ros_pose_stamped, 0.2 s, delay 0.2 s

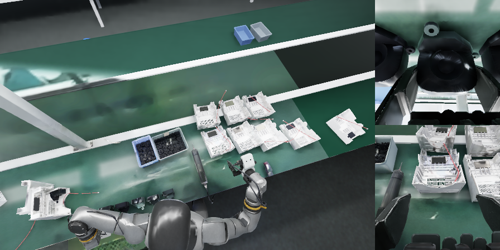R 299 -266 173, 71 34 -61, 40 -92 -4, 82. L 35 364 34, 49 16 -86, -34 94 -2, 58. Camera 67 -24 1031, 42 1 -91, 7 -100 2
right_pose: {position: {x: 0.2989, y: -0.2663, z: 0.1732}, orientation: {x: -0.881, y: -0.177, z: -0.426, w: 0.106}}
right_gripper: {position: 0.0818}
left_pose: {position: {x: 0.0351, y: 0.3643, z: 0.0335}, orientation: {x: -0.168, y: 0.948, z: 0.037, w: 0.266}}
left_gripper: {position: 0.0583}

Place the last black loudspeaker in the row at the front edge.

right_pose: {position: {x: 0.2989, y: -0.2662, z: 0.1733}, orientation: {x: -0.881, y: -0.177, z: -0.426, w: 0.106}}
left_pose: {position: {x: 0.0254, y: 0.3619, z: 0.0261}, orientation: {x: -0.169, y: 0.952, z: 0.035, w: 0.253}}
left_gripper: {position: 0.0181}
